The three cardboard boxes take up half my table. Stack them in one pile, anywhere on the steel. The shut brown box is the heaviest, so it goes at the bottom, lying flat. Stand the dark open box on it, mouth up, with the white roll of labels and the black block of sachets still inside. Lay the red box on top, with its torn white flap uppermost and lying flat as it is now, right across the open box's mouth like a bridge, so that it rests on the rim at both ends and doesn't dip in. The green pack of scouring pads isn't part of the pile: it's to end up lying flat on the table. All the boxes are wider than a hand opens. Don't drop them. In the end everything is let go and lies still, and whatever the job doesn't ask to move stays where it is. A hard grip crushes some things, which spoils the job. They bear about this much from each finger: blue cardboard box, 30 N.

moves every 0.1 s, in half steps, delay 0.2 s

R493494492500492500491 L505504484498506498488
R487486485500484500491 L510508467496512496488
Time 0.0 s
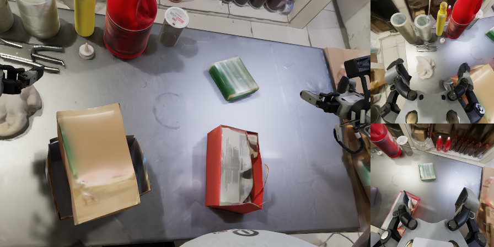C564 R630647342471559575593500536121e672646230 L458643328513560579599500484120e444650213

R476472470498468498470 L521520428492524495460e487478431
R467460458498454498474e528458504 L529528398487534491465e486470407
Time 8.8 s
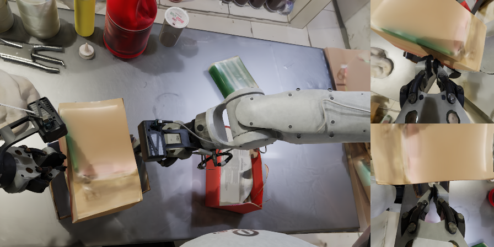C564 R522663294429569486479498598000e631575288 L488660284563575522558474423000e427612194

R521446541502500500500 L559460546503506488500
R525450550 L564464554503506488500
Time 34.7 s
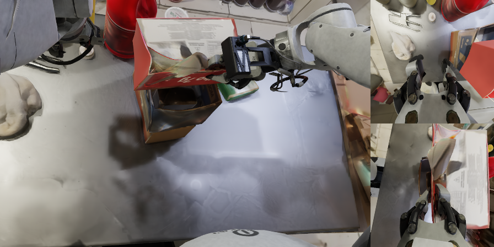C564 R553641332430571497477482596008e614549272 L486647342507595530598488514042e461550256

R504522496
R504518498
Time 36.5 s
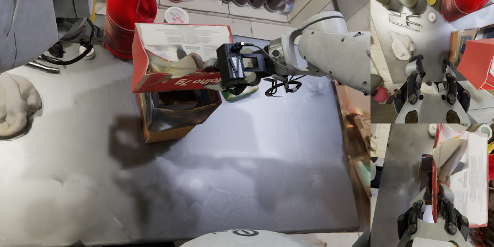C564 R553644332431572497478483596026e613550272 L486647342507595530598488514042e461550256

R518428497502504500500
R532436502502506502500
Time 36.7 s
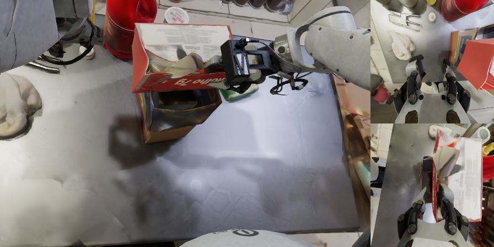C564 R554638330431572496478483596026e614547269 L486647342507595530598488514042e461550256

R563452512502510502500e554484472
R587464518502512502500
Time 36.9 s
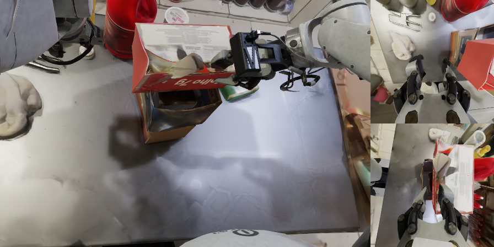C564 R557632330431572498479483596026e617544266 L486647342507595530598488514042e461550256

R604472523502514502500
R608476525500514502500
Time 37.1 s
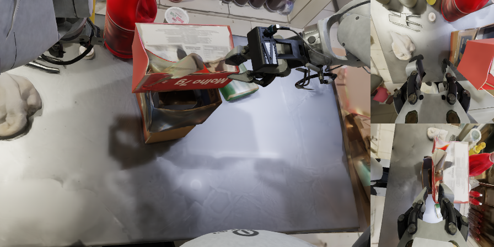C564 R565628332431572501483483597026e623543264 L486647342507595530598488514042e461550256

R586480520500512502500
R561484518502510502500
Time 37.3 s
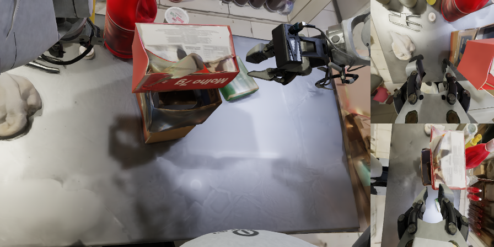C564 R576627334431573504487483598026e629543262 L486647342507595530598488514042e461550256

R531490508
R510494505
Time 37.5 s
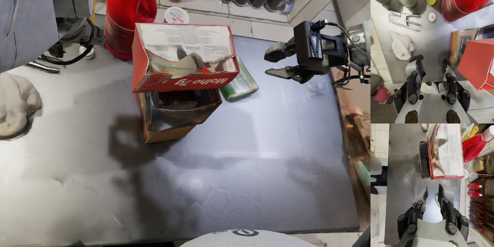C564 R582625335431572506491483598026e633544261 L486647342507595530598488514042e461550256

R498494502
R498496502
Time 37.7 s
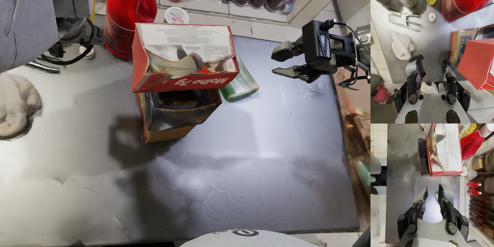C564 R584625336431572507492482598026e634544261 L486647342507595530598488514042e461550256

R498496500
R498496500
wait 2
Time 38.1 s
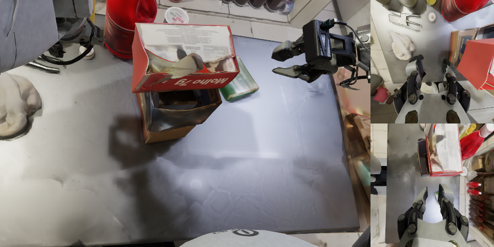C564 R584625336431572507492482598026e634544261 L486647342507595530598488514042e461550256

hold
hold
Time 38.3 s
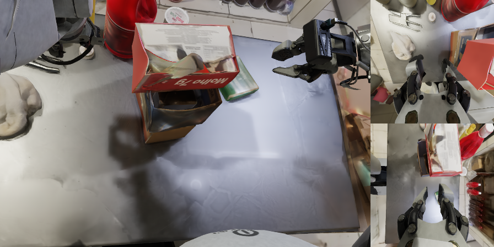C564 R584625336431572507492482598026e634544260 L486647342507595530598488514042e461550256

hold
hold
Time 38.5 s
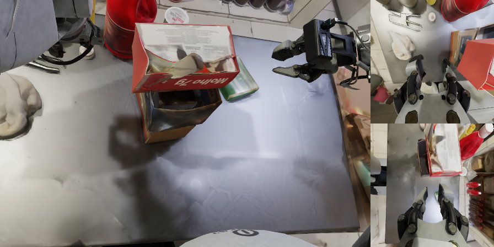C564 R584624336431572507492482598026e634544260 L486647342507595530598488514042e461550256

hold
hold
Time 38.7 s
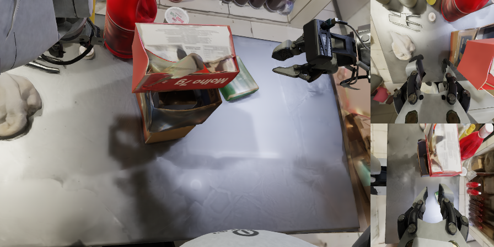C564 R584624336431572507492482598026e634544260 L486647342507595530598488514042e461550256

hold
hold
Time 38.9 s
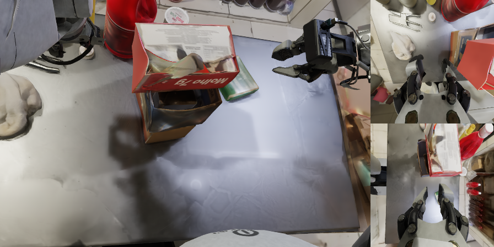C564 R584624336431572507492482598026e634543260 L486647342507595530598488514042e461550256

hold
hold
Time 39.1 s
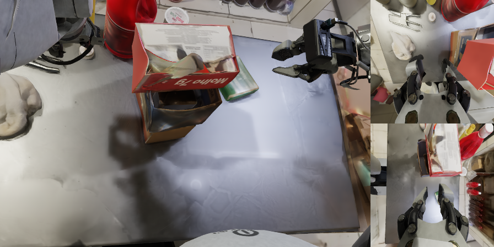C564 R584624336431572507492482598026e634543260 L486647342507595530598488514042e461550256

hold
hold
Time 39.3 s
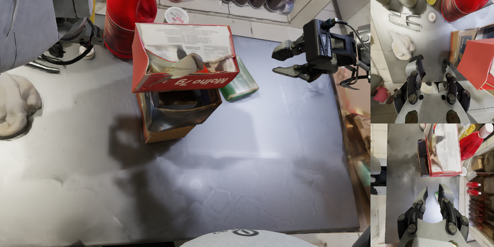C564 R584624336431572507492482598026e634543260 L486647342507595530598488514042e461550256

done
